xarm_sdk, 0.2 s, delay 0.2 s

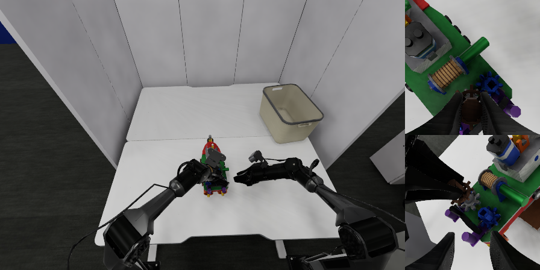R 310 -75 228, 18 81 -56, 68 -51 -52, 35. L 333 19 218, 39 -32 -86, -63 -77 0, 18. Camera -45 70 929, 65 0 -76, -3 -100 -3
right.set_servo_cartesian([310.3, -75.0, 228.4, -137.0, -40.1, 22.2])
right.set_gripper_position(295)
left.set_servo_cartesian([332.6, 19.4, 218.4, -180.0, -30.4, -39.4])
left.set_gripper_position(151)

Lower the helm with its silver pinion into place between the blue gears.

right.set_servo_cartesian([310.6, -74.9, 228.5, -137.0, -40.2, 22.3])
right.set_gripper_position(299)
left.set_servo_cartesian([331.3, 14.6, 212.7, -180.0, -29.3, -39.6])
left.set_gripper_position(2)
